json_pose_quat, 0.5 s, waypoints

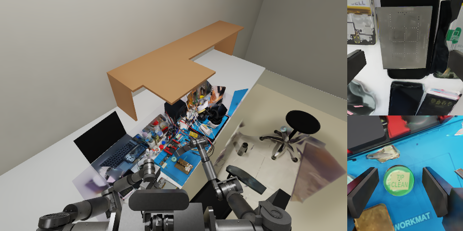R 614 -97 35, 35 23 -91, 57 -82 0, 43. L 328 99 84, -4 3 -100, -87 50 5, 79. Camera -104 -34 1220, 68 -1 -73, -1 -100 0
{"right": {"position": [0.614, -0.097, 0.035], "rotation": [0.061, -0.933, -0.290, -0.205], "gripper": 0.043}, "left": {"position": [0.328, 0.099, 0.084], "rotation": [0.009, 0.501, -0.865, -0.024], "gripper": 0.079}}

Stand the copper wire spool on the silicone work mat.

{"right": {"position": [0.637, -0.070, 0.090], "rotation": [0.063, -0.930, -0.293, -0.213]}, "left": {"gripper": 0.080}}
